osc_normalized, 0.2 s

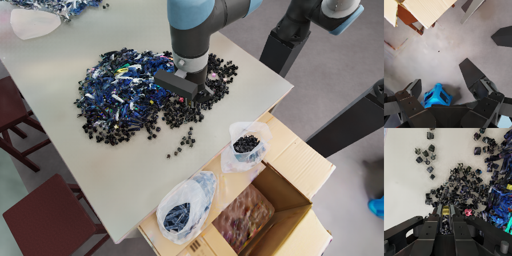R 721 -166 68, 0 0 -100, 35 -94 0, 10. L 326 247 284, -2 0 -100, -68 -73 1, 85. Camera 938 85 552, -30 -34 -89, -75 66 0

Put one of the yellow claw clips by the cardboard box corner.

[-0.183, 0.084, 0.002, 0.000, 0.001, 0.077, 0.99, 0.000, 0.000, 0.000, 0.000, 0.000, 0.000, -1.00]
